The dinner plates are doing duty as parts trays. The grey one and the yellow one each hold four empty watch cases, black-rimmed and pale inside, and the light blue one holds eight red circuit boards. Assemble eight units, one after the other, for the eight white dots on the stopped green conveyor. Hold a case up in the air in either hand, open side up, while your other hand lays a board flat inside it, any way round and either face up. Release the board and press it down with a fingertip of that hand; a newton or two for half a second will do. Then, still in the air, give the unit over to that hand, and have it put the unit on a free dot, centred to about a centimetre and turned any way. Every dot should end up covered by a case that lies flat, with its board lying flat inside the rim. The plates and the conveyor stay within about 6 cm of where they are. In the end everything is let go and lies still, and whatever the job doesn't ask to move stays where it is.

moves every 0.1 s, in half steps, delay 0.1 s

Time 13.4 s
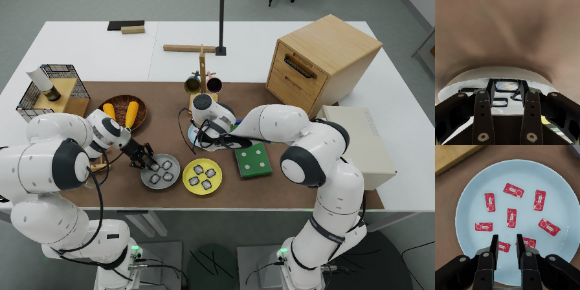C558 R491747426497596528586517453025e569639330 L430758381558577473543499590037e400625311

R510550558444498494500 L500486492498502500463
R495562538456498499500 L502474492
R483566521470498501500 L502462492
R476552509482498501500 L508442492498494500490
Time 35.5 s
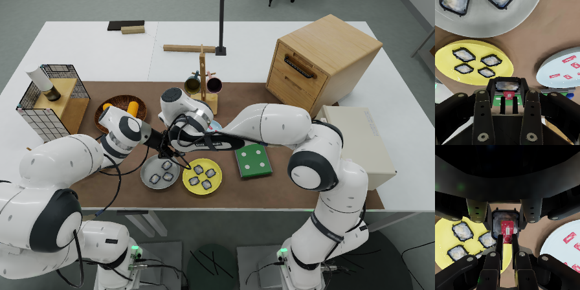C558 R468730387500600500499500600013e569636326 L463733385565576500499500600037e405622284

R502518496
R502514496
R502512496
R502510496
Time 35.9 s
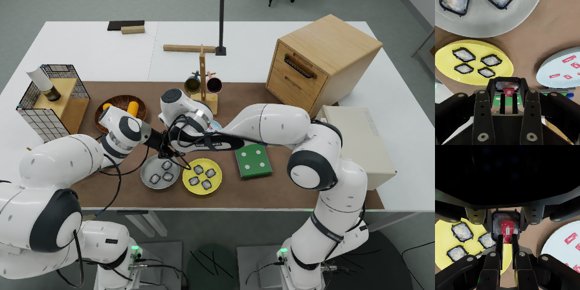C558 R468731387501600500499501600013e569637327 L463733385565576500499500600037e405622284

R502510498
R502508498
R502508498
R500504500
hold
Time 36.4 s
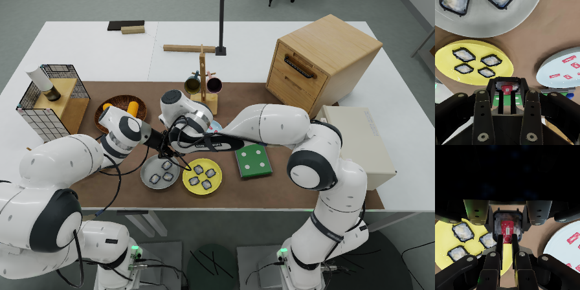C558 R468732386501600499500501600013e569637327 L463733385565576500499500600037e405622284

hold
hold
hold
hold
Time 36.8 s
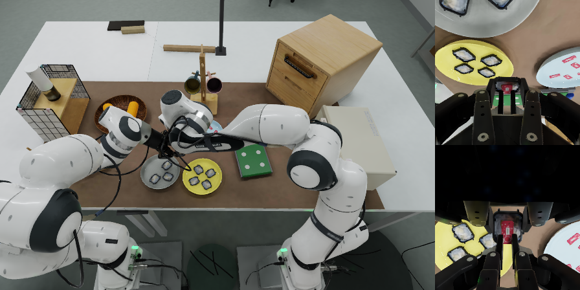C558 R468732386501600499500501600013e569637327 L463733385565576500499500600037e405622284

hold
hold
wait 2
R502500500500500500540
R502498500500500500540
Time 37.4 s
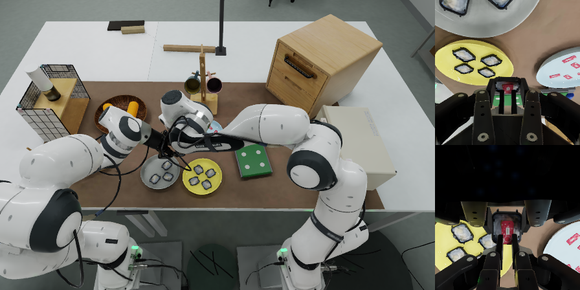C558 R468732386501600500500500600013e569637327 L463733385565576500499500600037e405622284

R502498500500500500540
R502498502500500500527
R502498502500500500515
hold
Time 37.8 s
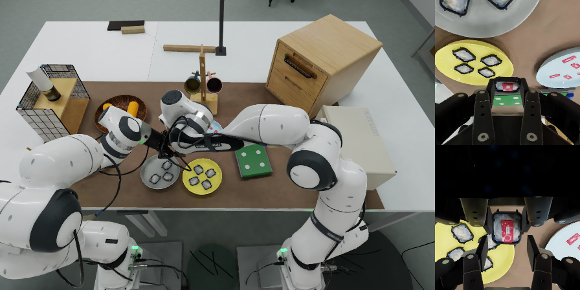C558 R468732386501600499500501600052e569637327 L463733385565576500499500600037e405622284

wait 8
R500502498
R506498516
R509496534
R507494546
R502492554
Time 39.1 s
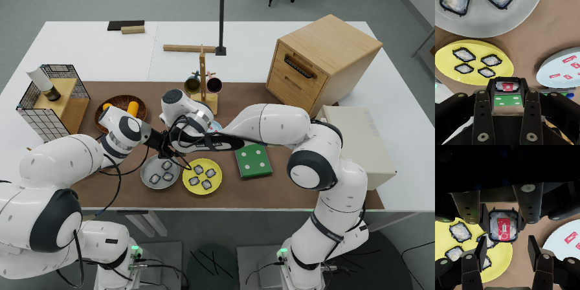C558 R469731389500600500501500600053e569637327 L463733385565576500499500600037e405622284

R485498538
R473506519
R472512507
R478512503
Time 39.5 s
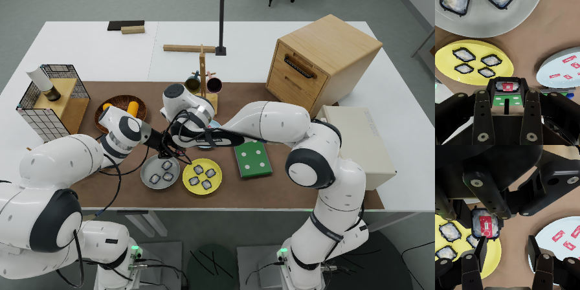C558 R467730393499600501500499600053e568638328 L463733385565576500499500600037e405622284

R486510504
R494508506
R496506506
R496506506
